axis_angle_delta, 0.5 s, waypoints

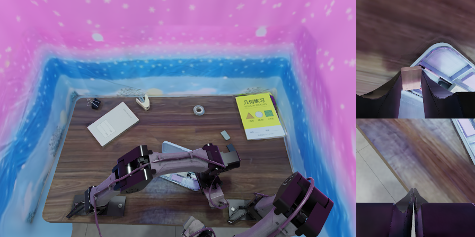R -64 -42 57, 58 68 -45, 77 -63 5, 0. L 117 -109 24, -19 -4 -98, -33 94 3, 25. Camera -90 -18 891, 49 2 -87, 3 -100 -1

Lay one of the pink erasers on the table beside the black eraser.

right position: 0.0 0.0 0.0
left position: 2.4 -4.4 13.6; rotation: -0.43 0.08 0.90 25.5; gripper: 1.5
